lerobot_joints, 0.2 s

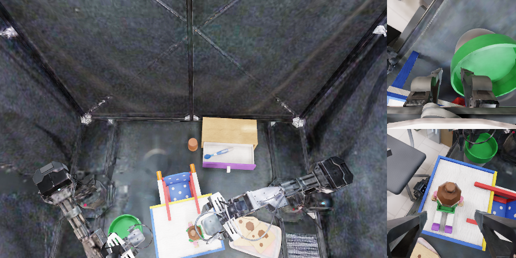R joints 21 -10 -3 1 66 -10, -149 -72 338, -22 55 -81, 88 47 8, 64. L joints -53 1 20 21 75 -105, -222 220 136, 25 -22 -94, 71 70 2, 32. Camera -231 -23 1260, 43 1 -90, 2 -100 0
{"right_j1.pos": 20.9, "right_j2.pos": -10.1, "right_j3.pos": -3.2, "right_j4.pos": 0.7, "right_j5.pos": 66.5, "right_j6.pos": -10.1, "right_grip.pos": 98, "left_j1.pos": -53.3, "left_j2.pos": 1.0, "left_j3.pos": 19.9, "left_j4.pos": 20.6, "left_j5.pos": 74.5, "left_j6.pos": -105.4, "left_grip.pos": 49}

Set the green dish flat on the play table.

{"right_j1.pos": 17.0, "right_j2.pos": -2.6, "right_j3.pos": -14.9, "right_j4.pos": 8.5, "right_j5.pos": 78.0, "right_j6.pos": -24.8, "right_grip.pos": 99, "left_j1.pos": -52.8, "left_j2.pos": 1.7, "left_j3.pos": 20.7, "left_j4.pos": 20.9, "left_j5.pos": 74.0, "left_j6.pos": -105.7, "left_grip.pos": 43}
